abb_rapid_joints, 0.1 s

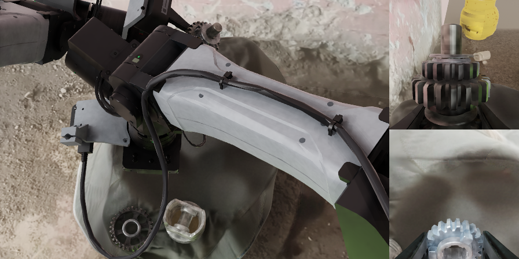R joints 54 126 103 -59 -1 -37, 268 63 55, 7 12 -99, 100 2 7, 45. L joints -19 124 76 2 71 43, 390 9 109, -9 -97 -24, -100 9 3, 39. Camera 25 -15 702, 39 3 -92, 4 -100 -2
T_ROB_R: MoveAbsJ [53.8,126.4,103.1,-58.6,-0.9,-37.2], vmax, fine, tool0;
T_ROB_R: g_MoveTo 44.5;
T_ROB_L: MoveAbsJ [-18.9,123.9,76.1,1.6,71.1,42.7], vmax, fine, tool0;
T_ROB_L: g_MoveTo 38.5;

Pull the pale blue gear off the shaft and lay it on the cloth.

T_ROB_R: MoveAbsJ [54.3,128.4,100.3,-55.1,0.2,-35.7], vmax, fine, tool0;
T_ROB_R: g_MoveTo 33.8;
T_ROB_L: g_MoveTo 0.0;
